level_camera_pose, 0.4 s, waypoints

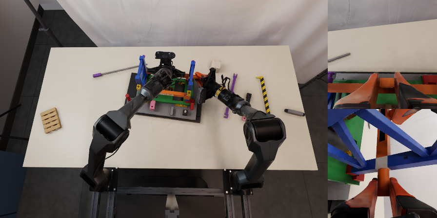R 137 838 451, -59 34 73, 7 -88 46, 18. L -7 809 482, 9 76 65, 99 0 -14, 19. Camera 980, -3 94 33, 100 3 0
R534709363441534573507412546018 L498702370509576565599500486019

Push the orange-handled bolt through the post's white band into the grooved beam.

R534710363441535573507412547029 L498702370509576565599500486031
